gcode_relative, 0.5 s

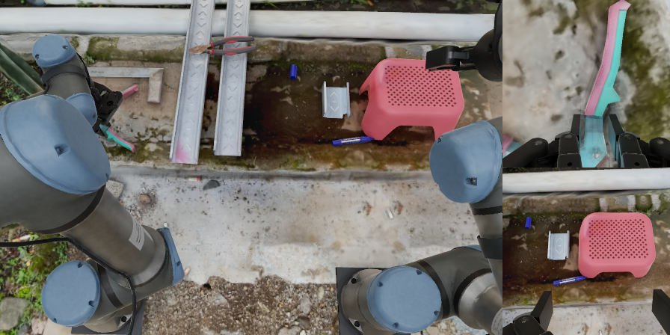R 370 -376 411, 47 0 -88, -2 -100 -1, 88. L 436 386 32, -6 3 -100, -92 38 6, 27. Camera -34 -37 973, 36 2 -93, 2 -100 -1

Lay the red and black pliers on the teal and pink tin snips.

T2 G91 G1 X-0.7 Y-0.5 Z19.1 A0.0 B0.4 C0.6 S34.3
